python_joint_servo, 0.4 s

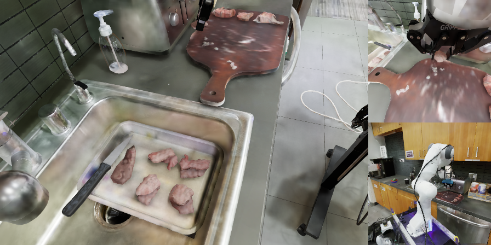R joints -2 23 24 -122 -20 157 6, 588 253 85, 23 12 -97, 50 -87 1, 43. Camera 252 797 422, 39 -49 -78, -83 -56 -7
arm.servo_j([-0.033, 0.406, 0.418, -2.123, -0.354, 2.747, 0.107])
arm.gripper.move(0.043)

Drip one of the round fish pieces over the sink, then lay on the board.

arm.servo_j([-0.146, 0.346, 0.420, -2.192, -0.312, 2.778, 0.000])
arm.gripper.move(0.002)
